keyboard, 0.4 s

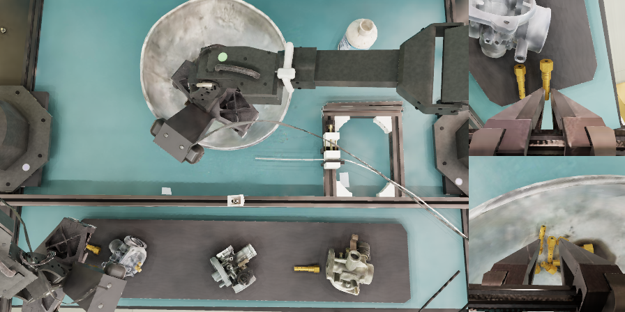R -37 740 217, -2 100 -1, -80 -1 60, 19. L -277 747 -58, 1 100 -1, -36 -1 -93, 5. Camera 793, 0 98 18, 100 0 0

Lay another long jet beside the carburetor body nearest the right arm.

R> d1 f11 L> d2 f11 s3 x5
